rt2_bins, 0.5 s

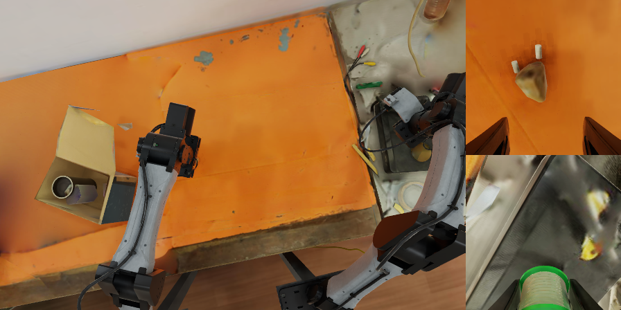R 380 -557 93, 13 -16 -98, 43 -88 20, 33. L 440 21 86, 7 -5 -100, 90 -43 8, 53. Camera 307 -84 890, 13 -1 -99, -23 -97 -2

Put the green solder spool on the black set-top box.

0 128 119 112 127 127 128 255 129 128 128 128 127 128 117
